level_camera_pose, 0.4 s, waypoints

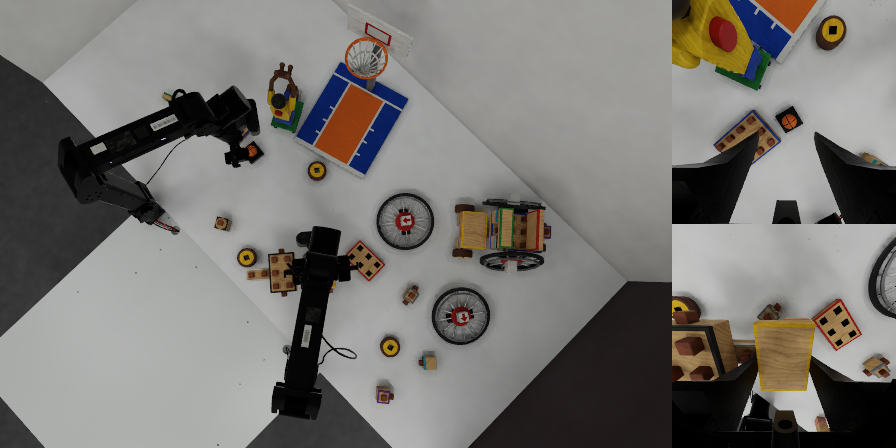R -33 1125 3, 0 100 -1, 100 1 7, 63. L -232 1122 336, 23 97 5, 15 1 -99, 69. Camera 1233, 0 99 11, 100 0 0
R492781251500600499600501507063 L442781334523597505515501401069

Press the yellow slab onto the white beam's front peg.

R514781246499600498598501478022 L442781334523597504515501401068
